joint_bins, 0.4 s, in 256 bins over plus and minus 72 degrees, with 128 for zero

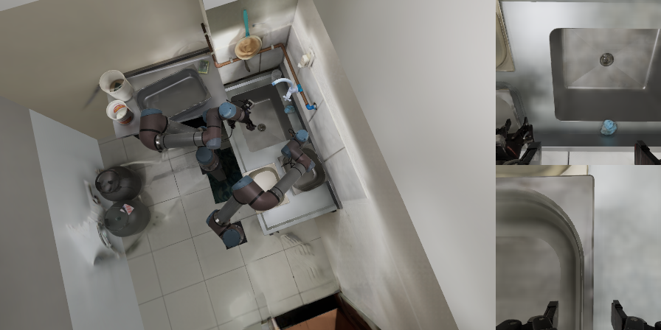R joints 116 -49 66 -105 -94 22, 625 130 66, 0 -9 -100, -7 99 -9, 55. L joints 71 -127 112 -101 -81 -16, 368 349 387, 48 0 -88, 0 100 0, 88. Camera 161 -149 1784, 6 17 -98, 94 -34 0

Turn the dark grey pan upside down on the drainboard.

128 128 129 126 128 128 158 128 128 128 128 128 128 255
